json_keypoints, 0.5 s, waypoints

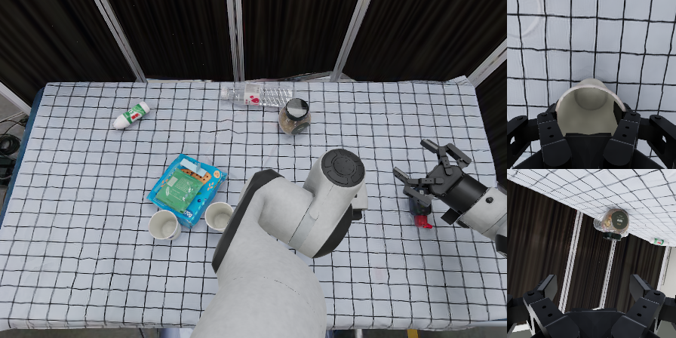R 553 -376 185, 72 66 -21, -69 70 -19, 85. L 441 -162 70, 0 0 -100, -100 -4 0, 58. Camera 261 -35 858, 35 2 -94, 3 -100 -1
{"right": {"points": [466.6, -455.0, 210.0, 589.6, -412.6, 195.0, 517.2, -339.3, 175.2]}, "left": {"points": [440.8, -162.5, 190.3, 402.2, -163.9, 70.2, 479.7, -160.5, 70.4]}}

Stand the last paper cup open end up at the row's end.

{"right": {"points": [466.7, -455.2, 210.3, 589.6, -412.6, 194.8, 516.9, -339.3, 175.5]}, "left": {"points": [440.6, -162.2, 180.3, 388.6, -164.4, 60.1, 493.2, -160.0, 60.5]}}
